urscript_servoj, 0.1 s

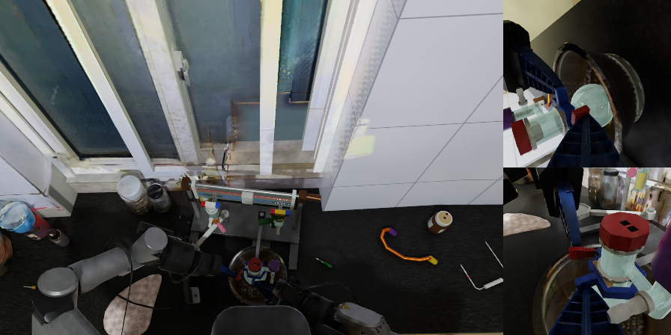R joints -9 -62 56 -122 20 4 -39, 278 -28 95, 47 80 -38, 86 -51 1, 0. L joints -63 64 -87 -93 152 41 -72, 309 46 102, -15 -81 -57, 12 56 -82, 0. Camera 45 -24 1316, 45 1 -89, -1 -100 -2
servoj([-0.1590, -1.0754, 0.9764, -2.1340, 0.3564, 0.0700, -0.6755]) # right
rq_move(255) # right
servoj([-1.1041, 1.1158, -1.5184, -1.6193, 2.6562, 0.7069, -1.2547]) # left
rq_move(255) # left

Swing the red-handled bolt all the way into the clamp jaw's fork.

servoj([-1.1063, 1.1179, -1.5239, -1.6355, 2.6515, 0.6935, -1.2623]) # left
